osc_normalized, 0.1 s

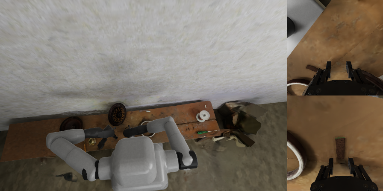R 253 80 25, 15 4 -99, -20 98 1, 33. L 223 223 122, 0 0 -100, 73 68 0, 33. Camera 43 -36 1393, 39 -3 -92, -10 -100 -1

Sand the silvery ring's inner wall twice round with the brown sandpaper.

[-0.003, -0.001, -0.008, 0.001, 0.004, -0.004, 0.07, 0.000, 0.000, 0.000, 0.000, 0.000, 0.000, 0.08]
